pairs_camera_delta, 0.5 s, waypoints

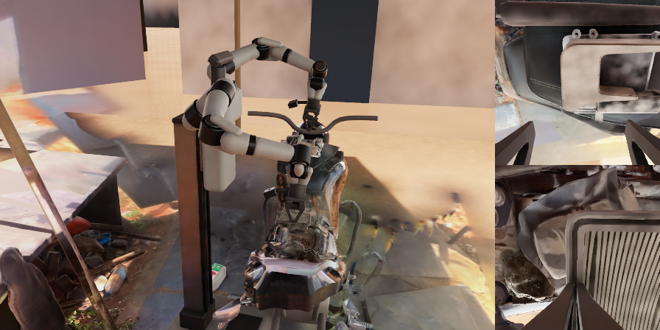R 155 191 1491, -9 98 20, 16 -19 97, 2. L 281 -178 1995, -8 86 50, 24 -47 85, 71. Base. Camera 1674, 0 -94 -34

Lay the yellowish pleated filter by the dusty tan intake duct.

R: position x=-57 y=+15 z=-136 rotation rx=-10.1 ry=+1.4 rz=-3.2 grip=-2 | L: position x=+0 y=+0 z=+0 grip=+1 | base forward=+0 left=+0 turn_left=+0.0
